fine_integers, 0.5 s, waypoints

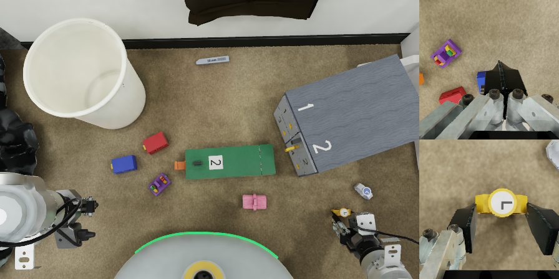R 258 -318 25, 50 5 -87, 10 -100 0, 48. L 266 329 190, 1 0 -100, -9 100 0, 0. Camera 306 1 860, 19 8 -98, 3 -100 -7
25753,-31793,2495,-30073,-1443,-8033,4760,26561,32894,18961,-1405,31253,-35,0

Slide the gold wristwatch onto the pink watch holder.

26268,-28945,5990,-28697,-5950,-7796,3620,26568,32909,18965,-1399,31251,-26,0
